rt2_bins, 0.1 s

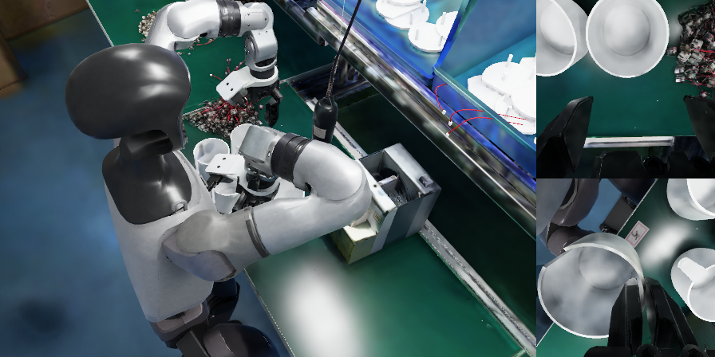R 136 -10 117, -11 10 -99, 79 61 -3, 5. L 274 204 122, 0 1 -100, 3 100 1, 74. Camera -65 -434 815, 30 54 -79, 87 -48 0

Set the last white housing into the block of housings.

0 131 139 121 128 128 142 255 128 128 128 128 128 128 0
